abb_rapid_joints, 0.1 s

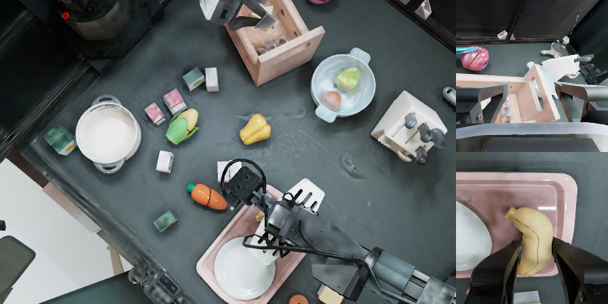R joints 10 20 15 0 54 11, -77 -79 28, 0 -1 -100, 100 1 0, 30. L joints 23 -29 69 -33 -19 -6, 162 177 162, 50 -76 -41, -57 -65 51, 63. Camera -107 17 731, 9 9 -99, 66 -75 -1
T_ROB_R: MoveAbsJ [10.2,19.9,15.5,-0.1,54.1,11.1], vmax, fine, tool0;
T_ROB_R: g_MoveTo 29.9;
T_ROB_L: MoveAbsJ [23.1,-29.1,69.3,-33.5,-18.9,-5.7], vmax, fine, tool0;
T_ROB_L: g_MoveTo 62.8;

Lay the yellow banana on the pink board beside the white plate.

T_ROB_R: MoveAbsJ [10.5,20.4,15.6,-0.2,53.4,11.9], vmax, fine, tool0;
T_ROB_R: g_MoveTo 0.0;
